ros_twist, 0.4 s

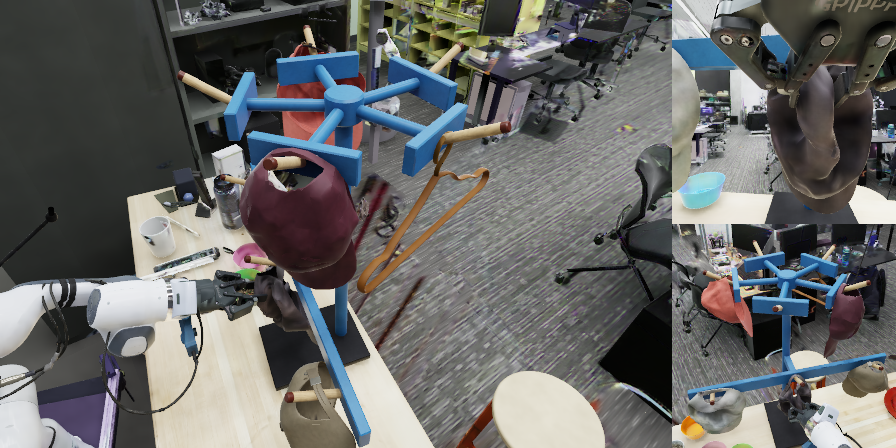R 572 61 280, 91 15 -39, 16 -99 0, 41. Camera 552 -579 1039, 23 71 -67, 95 -31 0

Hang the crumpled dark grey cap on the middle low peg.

twist: {linear: {x: 0.000, y: -0.001, z: 0.001}, angular: {x: 0.00, y: 0.00, z: 0.00}}
gripper: {position: 0.002}
